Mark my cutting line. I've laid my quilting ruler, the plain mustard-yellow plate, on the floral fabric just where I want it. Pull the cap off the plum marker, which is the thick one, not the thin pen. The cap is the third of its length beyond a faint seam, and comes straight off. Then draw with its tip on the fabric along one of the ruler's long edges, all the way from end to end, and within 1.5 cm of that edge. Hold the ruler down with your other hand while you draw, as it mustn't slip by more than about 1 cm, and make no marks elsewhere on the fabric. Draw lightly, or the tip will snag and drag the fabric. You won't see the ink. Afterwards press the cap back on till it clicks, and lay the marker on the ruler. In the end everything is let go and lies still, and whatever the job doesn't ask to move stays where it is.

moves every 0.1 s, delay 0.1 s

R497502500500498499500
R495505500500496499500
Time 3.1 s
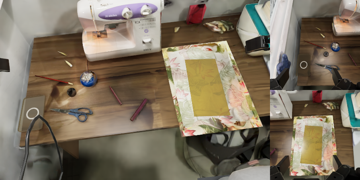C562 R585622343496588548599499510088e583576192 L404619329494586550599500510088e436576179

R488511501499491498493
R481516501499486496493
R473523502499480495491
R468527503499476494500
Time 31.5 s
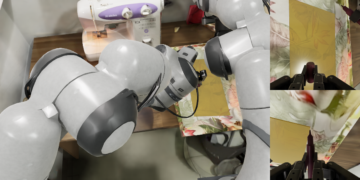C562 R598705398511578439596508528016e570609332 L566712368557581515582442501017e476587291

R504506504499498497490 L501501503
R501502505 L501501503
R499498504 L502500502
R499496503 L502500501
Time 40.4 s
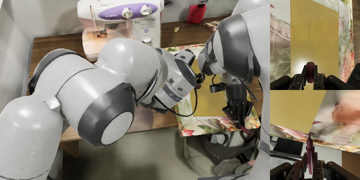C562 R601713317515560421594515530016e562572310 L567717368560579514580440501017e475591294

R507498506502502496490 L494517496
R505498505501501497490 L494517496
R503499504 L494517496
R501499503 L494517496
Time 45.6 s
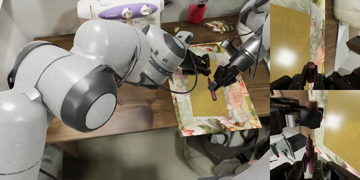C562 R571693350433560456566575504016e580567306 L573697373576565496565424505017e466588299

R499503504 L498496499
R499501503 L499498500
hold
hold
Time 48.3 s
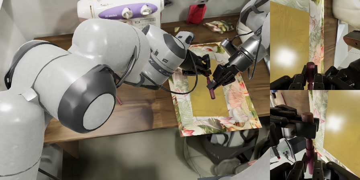C562 R571694352432560457564576504016e581568307 L573696371576564496565424505017e466586298

R499500503 L499501499
R499500503 L499501499
R499500502 L498501499
L498500499
R499501503 L499500497
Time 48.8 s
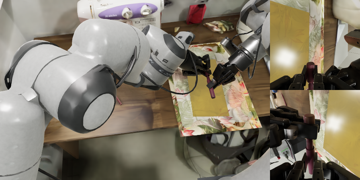C562 R571694352432560457564576504016e581568307 L573697371576565496565424505017e466586298

R499502504 L499499495
R499502508 L499499491
R499502511 L499499487
R499502511 L499499486
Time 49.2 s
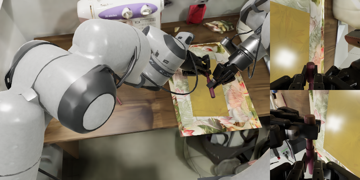C562 R571694353432560457565576504016e581568307 L573697371576564497565424505017e466586298

R499501513 L499499485
R498500513 L498499484
R498500513 L498499484
R498499513 L498499484
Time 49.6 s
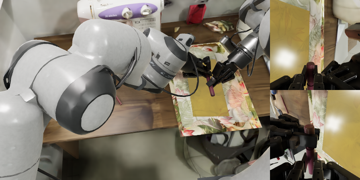C562 R571694355433560457565576504016e581569308 L573697370576565498565424505017e466585297

R498499514 L499499482
R499499514 L500498482
R499500513 L501498482
R499499511 L501499483
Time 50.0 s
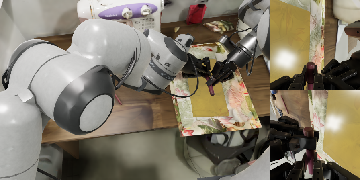C562 R571694356433560456565576504016e580570309 L573697369576565499565424505017e466585297

R499500511 L501499484
R499500511 L502499484
R500500511 L502499484
R500500512 L502499485
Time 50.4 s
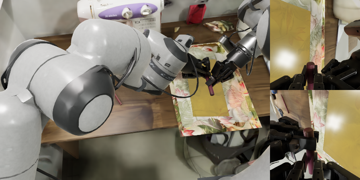C562 R571694356433559456565576504016e580570309 L573697369576565499565424505017e466584297

R500499512 L502499485
R500499512 L502499485
R500500512 L502499487
R500500511 L502499488
R500500508 L502499491
R501500506 L501500494
R501500504 L501500497499502499514
R501500502 L501500499499502499508
L500499500499502499519
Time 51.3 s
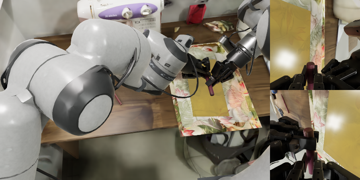C562 R570694355433559456564576504016e580570309 L572697368576565499565424505020e465584297

R501500501 L498498501499502499512
L490492504499502500513
L483486504
R501501501 L471478501499502501520
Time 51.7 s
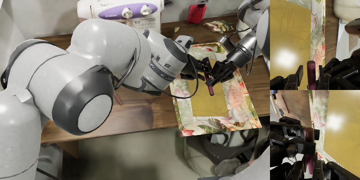C562 R570694356433559456564576504016e580570309 L572697368576565499565424505038e465584296

R502502501501502498490 L460472498499502503516
R502502501501502497490 L459472495499502503514
R503505502501502494490 L454473491499502506521
R503507502501502490490 L451475487498501508517
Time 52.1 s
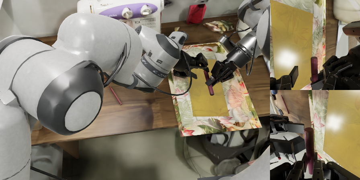C562 R571694356433560456565576503016e580570309 L564692369575566499566425505056e461578294

R503509501501501488490 L449478484498501509517
R503511498501500485490 L447479482497500510525
R505513496500500482490 L445479481497499511516
R506514494500500480490 L445480480497499512515
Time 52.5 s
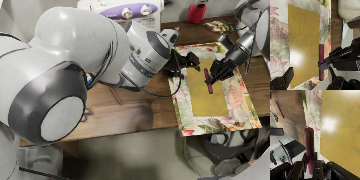C562 R571697359437566459572570503016e579569308 L552688365570572499572430503078e456570288

R508515495500500477490 L445480480497498512506
R511517495500500474490 L445480480497498512500
R510513494500499479490 L458482484497498509500
R511513494500499478490 L467484487497499507500
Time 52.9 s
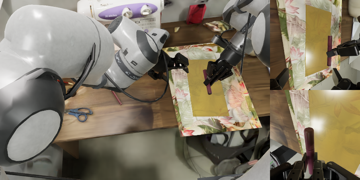C562 R572701360451577460584554502016e575567305 L538685361562579500579439503088e451563281

R513515495500500476490 L475486489497499506500
R516517496501501472490 L483490492497499504500
R515518497501500471490 L489492495497498503500
R514518497501500471490 L494493497497498502500
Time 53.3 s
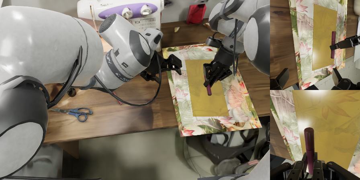C562 R573706361469586461594534501016e570565304 L531683358558582499581442504088e448559276

R513518498501500472490 L496493499497499502500
R514517498501500476490 L497492501497499502500
R514517498500500480490 L497492502497499501500
R515515498500499486490 L499492502
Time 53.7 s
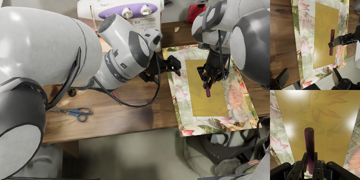C562 R574710362490592462599511500016e565565302 L530683357557582499582443505088e448559275

R516515498500499490490 L500494502
R516514498500498492490 L502497502
R515513498500498494490 L503499502
R513513498500498494490 L503501502
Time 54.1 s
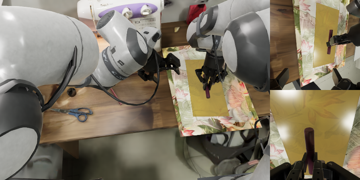C562 R575713362495592462600504499016e562567303 L530681357557582498582443506088e447558274

R511513499500498495490 L502501502
R510512499500497496490 L501502502
R509511499500497496490 L501502502
R508509500500497496490 L501502502
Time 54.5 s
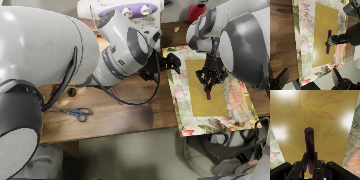C562 R576715361497592462600503498016e562568304 L530680357557582498582443506088e447558274

R507508500500497497490 L501502502
R507506501501497497490 L501503502
R507506501501497497490 L501503502
R506506501501497497490 L500502501
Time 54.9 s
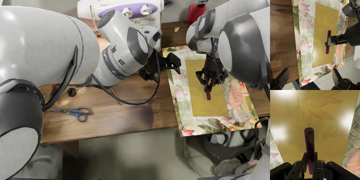C562 R576716361497592462600502498016e561568305 L530680357557582498582443506088e448558274

R506506500500497497490
R506505499500498497490
R506504499
R505502499
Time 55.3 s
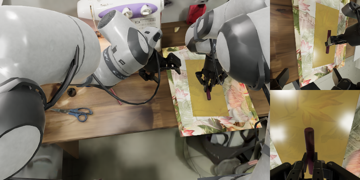C562 R577717361499593462600501500016e561569305 L530681357557582497582443507088e448558275

R504499499
R502498500
hold
hold
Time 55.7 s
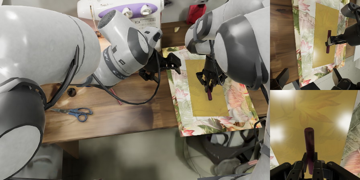C562 R578717362501593462600500501016e560569305 L530681357557582497582443507088e448558275

hold
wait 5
R499499499500500501514
R499499499500500501507
R499499499500500501507
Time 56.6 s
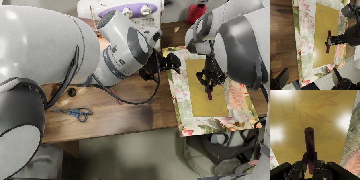C562 R578717362501593462600499500020e560569305 L530681357557582497582443507088e448558275

hold
hold
hold
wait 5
R500499500500500500509
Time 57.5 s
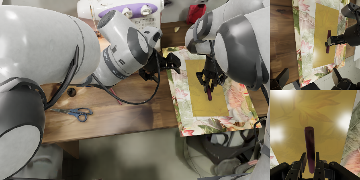C562 R578717361501593462600499500023e560569305 L530681357557582497582443506088e448558275

R500500500500500500509
R500500500500500500507
hold
hold
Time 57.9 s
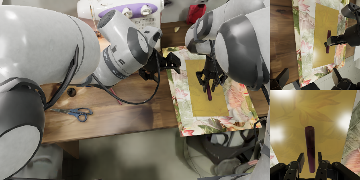C562 R578717361501593462600500500032e560569305 L530681357557582497582443506088e448558275

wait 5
R500500500500500500509
R500499500500500500509
R500493500500500500518
R500487500500500500510
R502474500500500500527
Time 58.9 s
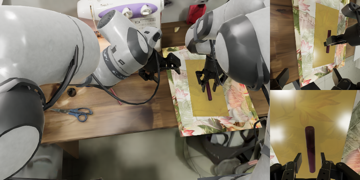C562 R578717362500593463600500500048e561568304 L530681357557582497582443506088e448558274

R505463499499500500518
R512451498499500500536
R518443497499501499527
R522443497499501499518
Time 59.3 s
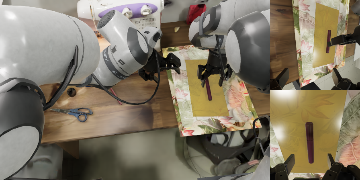C562 R580708363500593463600501502075e564564300 L530681357557582497582443506088e448558274

R524445497499501499509
R519458497
R515469498
R508483498
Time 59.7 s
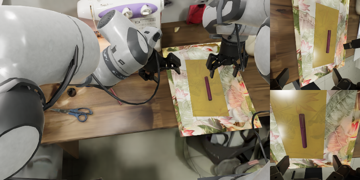C562 R586693362499593463600502502089e570558293 L530681357557582497582443506088e448558274

R504492499498501498500
R502497499498501497500
R502499499498501497500
R502499499498501497500
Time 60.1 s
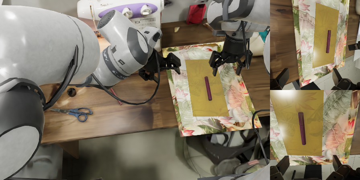C562 R587690362499593464600502502089e571557290 L530681357557582497582443506088e448558274

R501499499498501498500
R501499500
R501499502
R500499503
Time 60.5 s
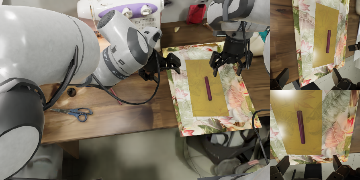C562 R588690361499593462600501501089e571557290 L530681357557582497582443506088e448558274

R500499503
R500500503
R501501502
R502502501
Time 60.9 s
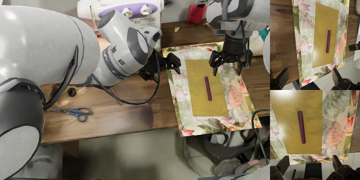C562 R587689362500593462600501501089e571557290 L530681357557582497582443506088e448558274

R502502501
R502502501
R501501501
hold
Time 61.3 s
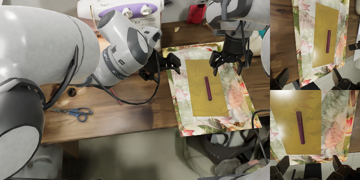C562 R588690362500592462600500500089e571557291 L530681357557582497582443506088e448558274

hold
hold
hold
hold
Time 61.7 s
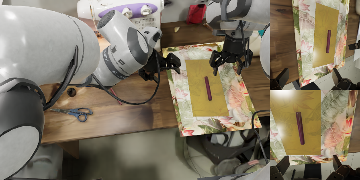C562 R588690362501592462600500500089e571558291 L530681357557582497582443506088e448558274

hold
hold
hold
hold
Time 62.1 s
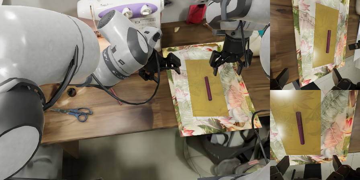C562 R588690362501592462600500500089e571558291 L530681357557582497582443506088e448558274

hold
hold
hold
hold
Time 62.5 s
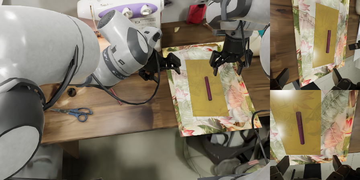C562 R588690362501592462600500501089e571558291 L530681357557582497582443506088e448558274

done
